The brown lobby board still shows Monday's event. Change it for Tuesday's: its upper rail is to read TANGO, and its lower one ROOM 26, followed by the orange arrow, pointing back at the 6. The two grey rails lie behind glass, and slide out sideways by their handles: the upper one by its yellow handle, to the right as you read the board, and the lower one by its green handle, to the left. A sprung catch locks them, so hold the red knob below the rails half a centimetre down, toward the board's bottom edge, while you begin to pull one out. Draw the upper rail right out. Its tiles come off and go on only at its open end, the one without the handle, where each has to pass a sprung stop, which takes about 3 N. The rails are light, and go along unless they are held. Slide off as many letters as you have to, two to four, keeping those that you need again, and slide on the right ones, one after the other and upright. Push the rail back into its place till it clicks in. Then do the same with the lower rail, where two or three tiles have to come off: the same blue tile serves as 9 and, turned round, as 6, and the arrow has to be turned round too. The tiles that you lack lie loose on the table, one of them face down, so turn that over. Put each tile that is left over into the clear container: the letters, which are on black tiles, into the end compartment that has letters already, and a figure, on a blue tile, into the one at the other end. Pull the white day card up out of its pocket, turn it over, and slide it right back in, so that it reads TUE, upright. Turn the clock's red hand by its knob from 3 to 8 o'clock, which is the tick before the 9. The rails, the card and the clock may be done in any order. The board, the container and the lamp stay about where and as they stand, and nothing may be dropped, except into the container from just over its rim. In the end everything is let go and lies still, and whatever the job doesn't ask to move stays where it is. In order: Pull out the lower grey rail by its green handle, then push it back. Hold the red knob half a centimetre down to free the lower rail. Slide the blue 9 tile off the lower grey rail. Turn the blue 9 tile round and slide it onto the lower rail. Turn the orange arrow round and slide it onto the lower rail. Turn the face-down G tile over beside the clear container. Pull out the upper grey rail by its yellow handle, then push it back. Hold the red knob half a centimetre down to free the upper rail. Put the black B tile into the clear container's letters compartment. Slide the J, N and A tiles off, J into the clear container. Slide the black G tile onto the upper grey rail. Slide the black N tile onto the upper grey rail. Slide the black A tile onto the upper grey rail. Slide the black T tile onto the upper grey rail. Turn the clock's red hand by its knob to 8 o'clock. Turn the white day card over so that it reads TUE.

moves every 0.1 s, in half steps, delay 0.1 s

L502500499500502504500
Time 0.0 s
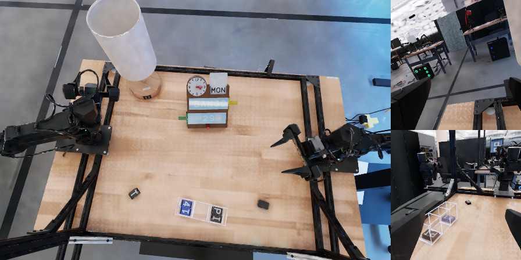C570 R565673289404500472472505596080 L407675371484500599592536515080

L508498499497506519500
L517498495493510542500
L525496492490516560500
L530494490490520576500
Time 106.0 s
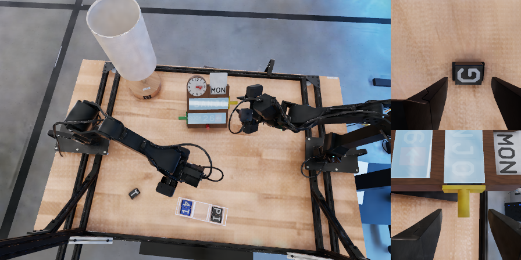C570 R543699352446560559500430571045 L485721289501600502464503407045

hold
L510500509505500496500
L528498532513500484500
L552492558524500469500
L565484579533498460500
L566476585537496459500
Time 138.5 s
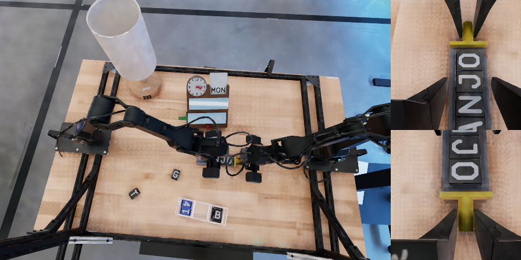C570 R547727299451587504509501600014 L531720304558581498493503400045

L506520500
L504504500
hold
hold
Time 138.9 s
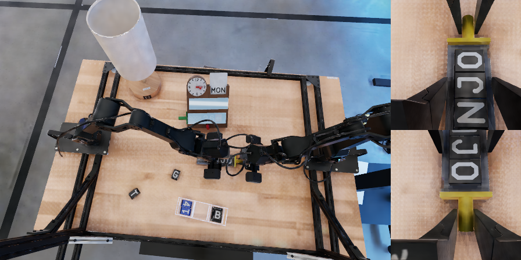C570 R547727299451587504509501600014 L532723303558581498493503400045

hold
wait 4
L500498500498500501460
L500500500498500501460
L501500502500500500468
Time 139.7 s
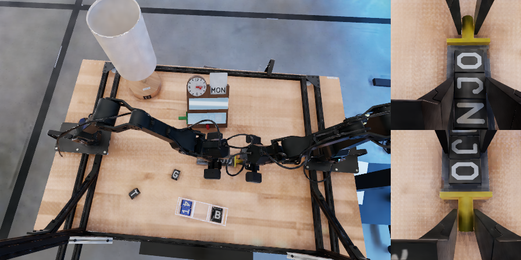C570 R547727299451587504509501600014 L532723303558581498493502400032

L500500500500500500469
L498500501501500502469
L498500501500500500469
hold
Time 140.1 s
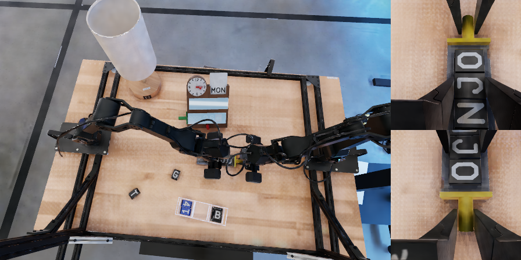C570 R547727299451587504509501600014 L532723303558581497493502400031

hold
hold
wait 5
L487502501
L477502501
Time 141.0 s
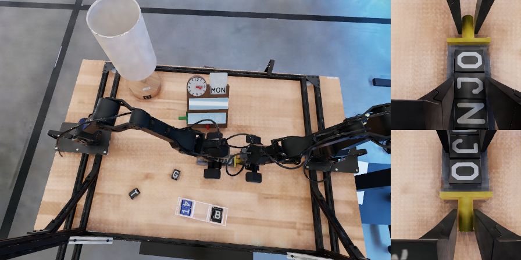C570 R547727299451587504509501600014 L532723303558581497493502400031

L470502501
L470502501
L470500501
L471500503
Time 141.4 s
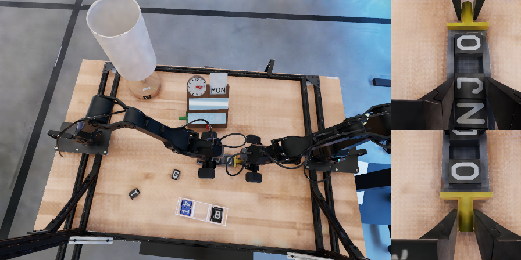C570 R547727299451587504509501600014 L526723304558581497492502400031

L473502503
L475500502
L472502501
L471502503
